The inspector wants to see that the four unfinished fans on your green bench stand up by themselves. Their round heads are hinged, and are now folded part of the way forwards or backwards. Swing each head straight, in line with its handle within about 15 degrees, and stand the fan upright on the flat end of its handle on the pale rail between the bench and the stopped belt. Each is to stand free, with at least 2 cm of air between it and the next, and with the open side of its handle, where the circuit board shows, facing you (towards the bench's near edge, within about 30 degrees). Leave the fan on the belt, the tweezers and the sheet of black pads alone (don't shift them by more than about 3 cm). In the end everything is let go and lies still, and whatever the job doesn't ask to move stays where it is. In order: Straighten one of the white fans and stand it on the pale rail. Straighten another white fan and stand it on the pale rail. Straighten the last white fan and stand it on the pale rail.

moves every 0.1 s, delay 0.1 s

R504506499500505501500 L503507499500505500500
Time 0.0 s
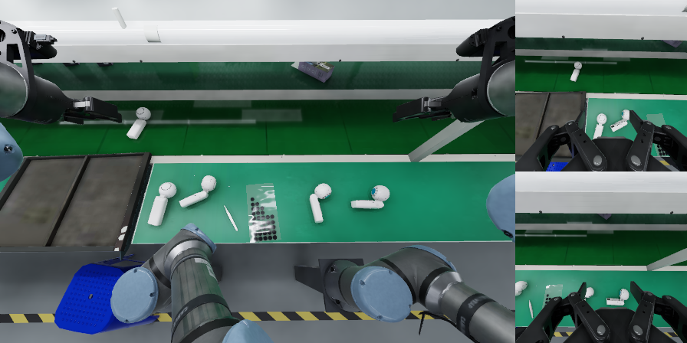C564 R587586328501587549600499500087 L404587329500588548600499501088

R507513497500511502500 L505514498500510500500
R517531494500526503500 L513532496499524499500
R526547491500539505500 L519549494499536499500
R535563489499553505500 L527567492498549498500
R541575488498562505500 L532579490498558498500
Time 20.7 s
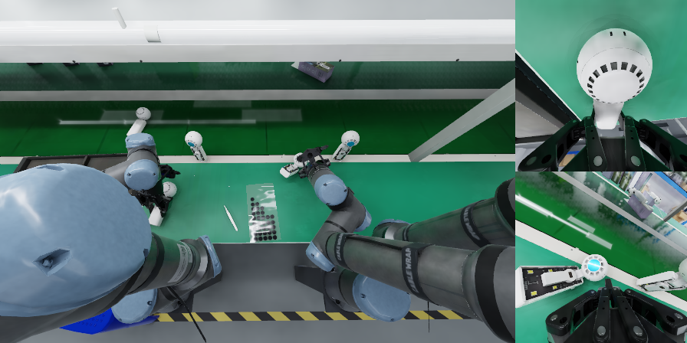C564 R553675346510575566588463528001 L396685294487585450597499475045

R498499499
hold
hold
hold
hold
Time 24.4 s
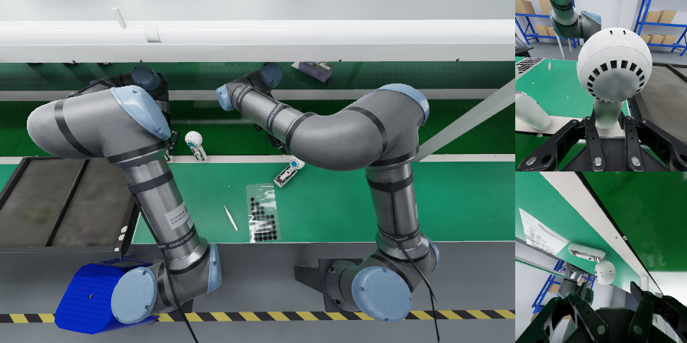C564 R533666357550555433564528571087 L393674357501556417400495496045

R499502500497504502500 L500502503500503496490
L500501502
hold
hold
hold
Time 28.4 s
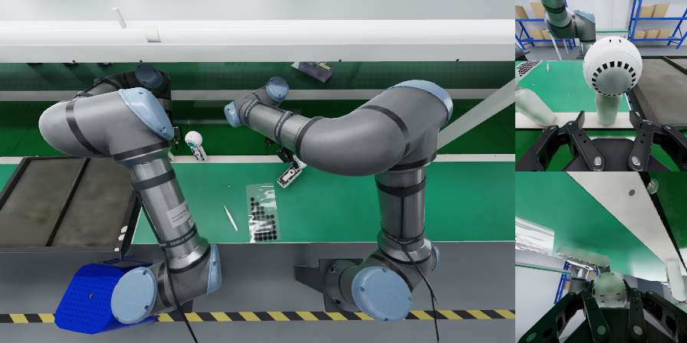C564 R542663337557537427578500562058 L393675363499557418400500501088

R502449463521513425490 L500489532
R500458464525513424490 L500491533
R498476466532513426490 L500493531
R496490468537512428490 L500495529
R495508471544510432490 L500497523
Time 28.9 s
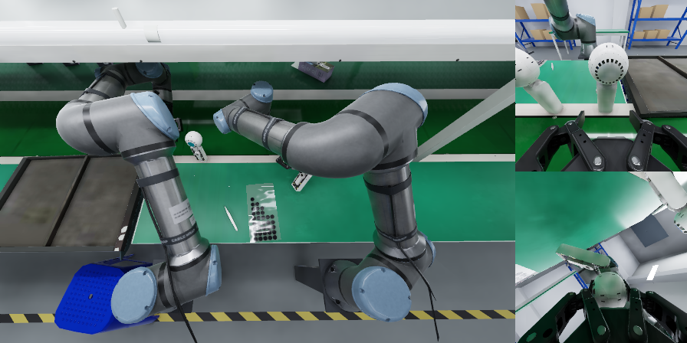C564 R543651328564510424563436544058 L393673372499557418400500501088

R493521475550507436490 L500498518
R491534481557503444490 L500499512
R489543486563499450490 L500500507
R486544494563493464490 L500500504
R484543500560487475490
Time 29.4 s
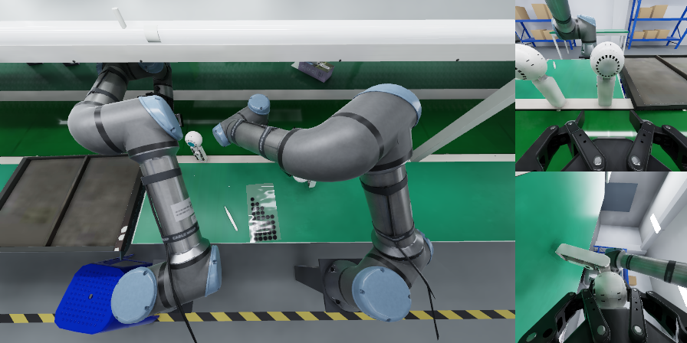C564 R540659321566512426505401488058 L393672377499557418400500501088

R482535505550482489490
R481526509540479500490
R479519512526474510490
R477513514515470518490
R476508516502466524490
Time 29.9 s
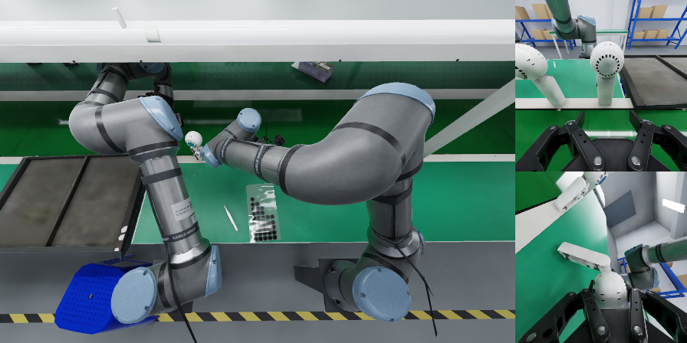C564 R536668322578535448505414449058 L393672377499557418400500501088

R475504516491463528490
R476498517481462528490
R477494517474461527490
R479489518469461525490
R481485518466462523490
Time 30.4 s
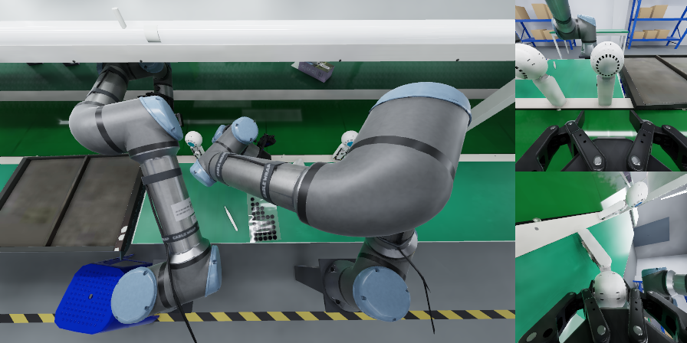C564 R528669327580555475548417472057 L393672377499557418400500501088

R483482519464462520490
R484479521462462518490
R485477523461462515490
R487475525460462513490
R489473529459460511490
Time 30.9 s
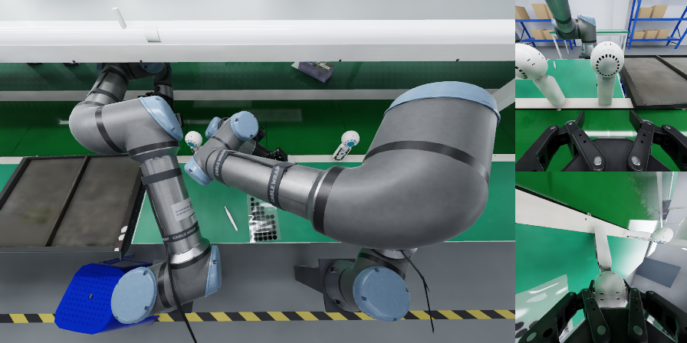C564 R523664333577561482564426520057 L393672377499557418400500501088

R490472533457459509490
R491473540455455507490
R494480532466465504490
R496487523476475502490
R498492514487486501490
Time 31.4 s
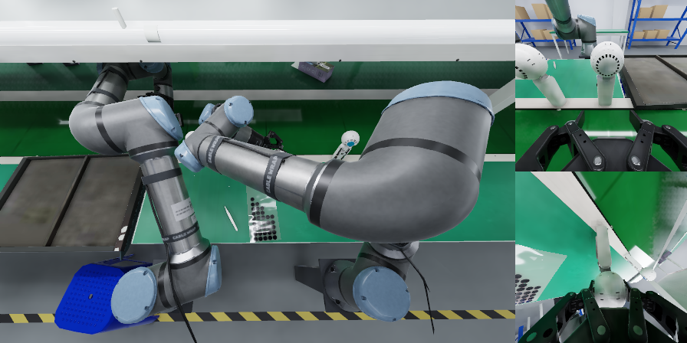C564 R520656343578562489548454575057 L393672377499557418400500501088

R499496507493493500490
R500498504497497500490
R500499502
hold
hold
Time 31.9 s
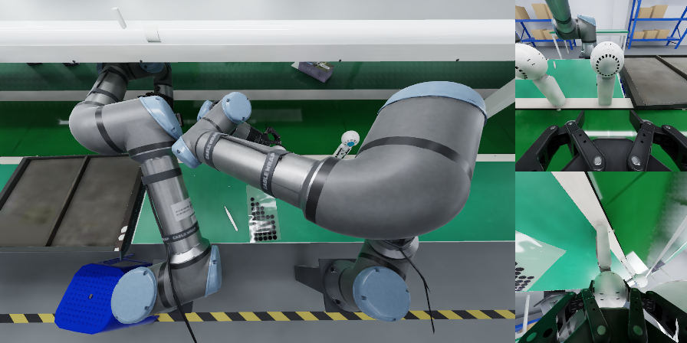C564 R520655345578561490543459580057 L393672377499557418400500501088

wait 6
R504497501498497500490
R508495503497495501490
R521490509492489501490
R534485515488483501490
R549485524482476501490
R560486531478471500490
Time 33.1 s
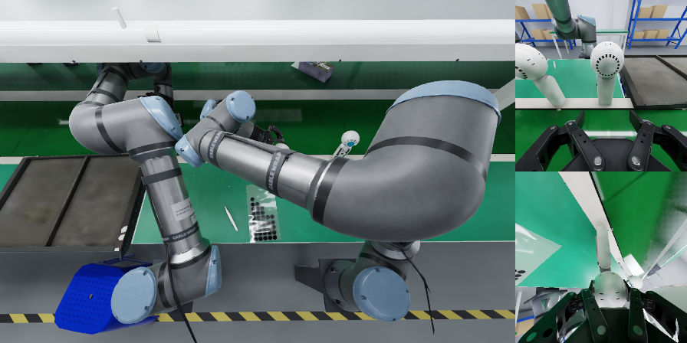C564 R524653347579561493536464586057 L393672377499557418400500501088

R563491534477469499490
R563495535477469498490
R556500532480473497490
R549504528483477497490
R537505521487483497490
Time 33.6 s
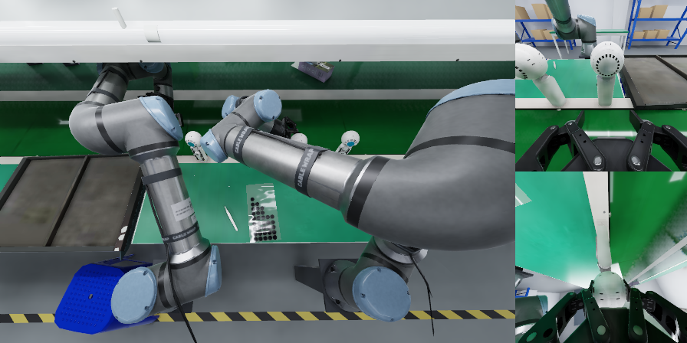C564 R542651357580560503508485599057 L393672377499557418400500501088

R527506515490488498490
R517504509494493499490
R510503505496496499490
R505501503
R503500501
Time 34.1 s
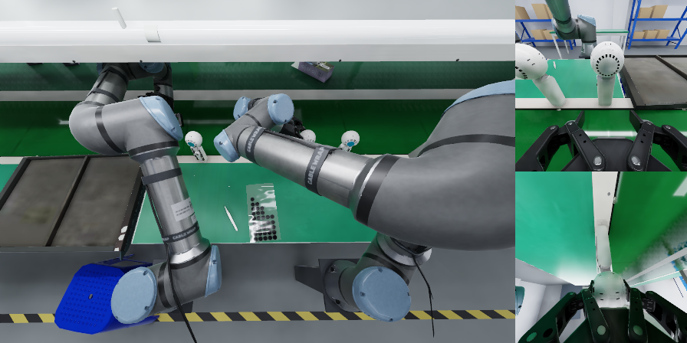C564 R550652361581559507495495600057 L393672377499557418400500501088

hold
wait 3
R500503499501500500490
R500504498502500500490
R500506499
R499508499
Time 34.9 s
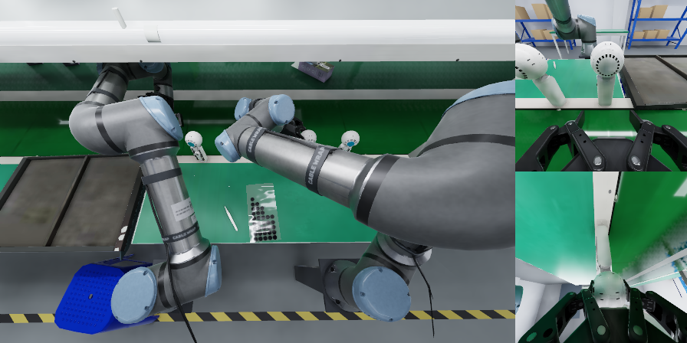C564 R550653361581558507495495600057 L393672377499557418400500501088

R499507499
R499506499
R499504500
R499503500
R499502500501500500530
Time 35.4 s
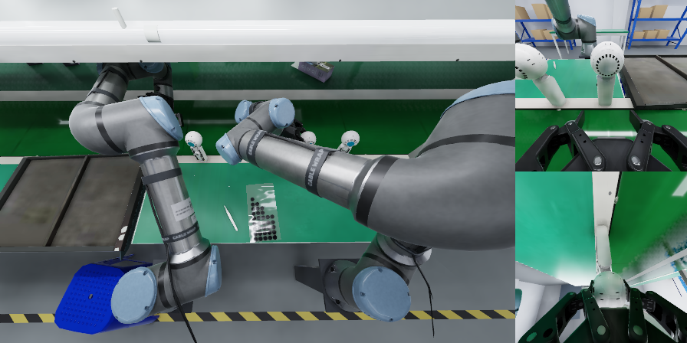C564 R550655361581558508495494600057 L393672377499557418400500501088

R499502500501500500530
R499501500501500500530
R499501500501500501530
R495498500500500501527
R491495499500500501512
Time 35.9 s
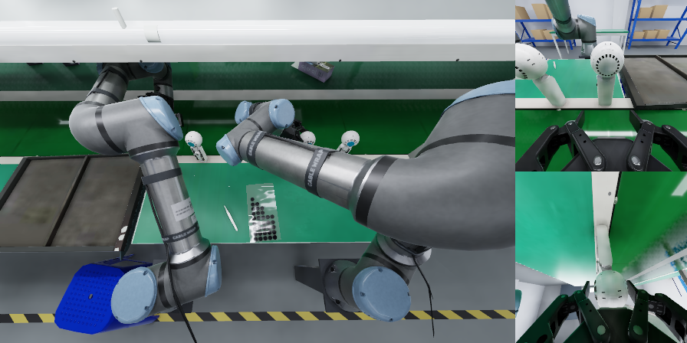C564 R550655361581558508495493600081 L393672377499557418400500501088

R481486498
R471479497
R465471486500498501500
R462466474500496502500
R471469451500496502500
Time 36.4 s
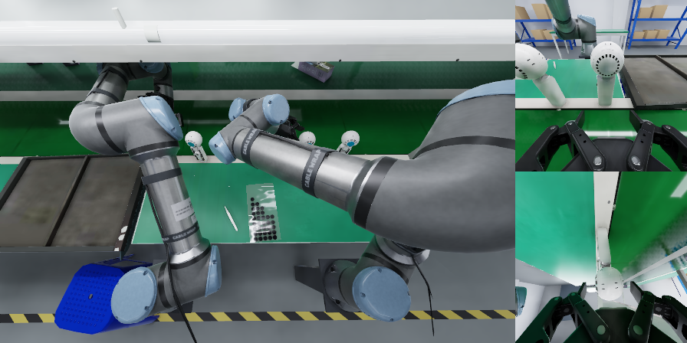C564 R544650359581559509494494600087 L393672377499557418400500501088

R481473431501496502500
R493482422501499501500
R502490420500502499500
R506495433500503499500
R507498447500504498500
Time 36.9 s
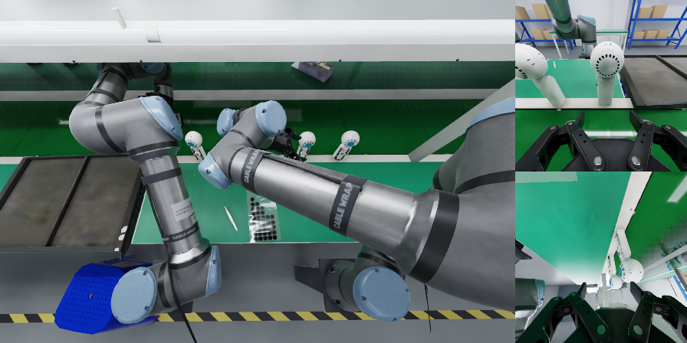C564 R539644341580559511492493599087 L393672377499557418400500501088

R505500465500503499500
R503500479
R501500489
R500500495
R500500497
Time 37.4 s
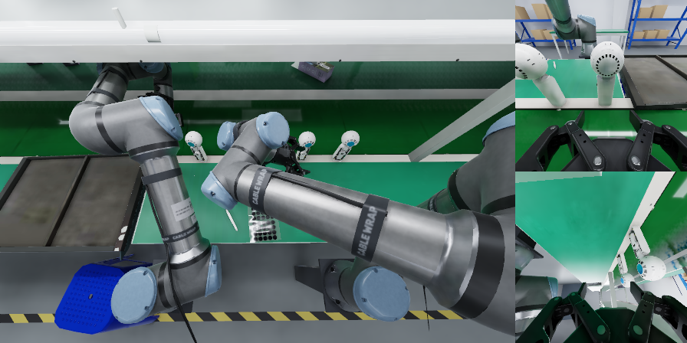C564 R541643331581558508494493600087 L393672377499557418400500501088

hold
hold
hold
hold
hold
